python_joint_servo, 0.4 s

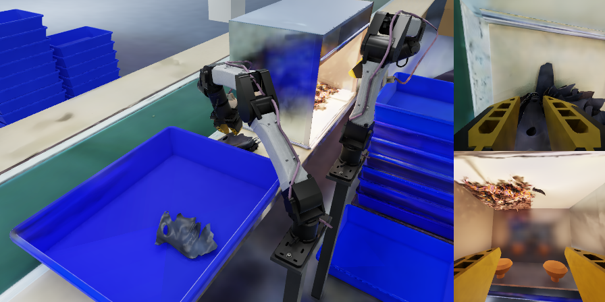R joints -97 94 81 -86 -56 77, 103 -469 230, 83 -2 -55, 0 100 -4, 94. L joints -29 146 135 -80 19 56, 401 -89 51, -17 -27 -95, -98 -7 20, 33. Camera -174 795 686, 46 -68 -56, -83 -56 -1
right.servo_j([-1.699, 1.633, 1.420, -1.501, -0.976, 1.349])
right.gripper.move(0.094)
left.servo_j([-0.501, 2.550, 2.351, -1.395, 0.329, 0.980])
left.gripper.move(0.033)

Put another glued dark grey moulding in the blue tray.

left.servo_j([-0.495, 2.511, 2.325, -1.386, 0.325, 0.996])
